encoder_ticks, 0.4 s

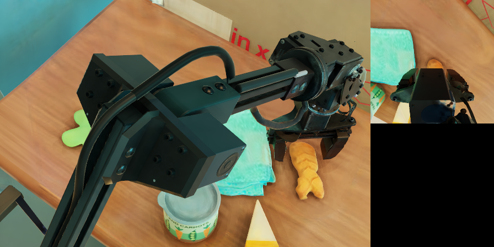R joints -10 35 -7 2 64 -54, 391 -65 31, -3 3 -100, 67 -74 -4, 51. Camera 23 -163 606, 45 34 -83, 60 -80 0
1929,2441,1971,2071,2776,1437,51

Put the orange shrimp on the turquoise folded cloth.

1919,2452,1974,2063,2748,1438,51
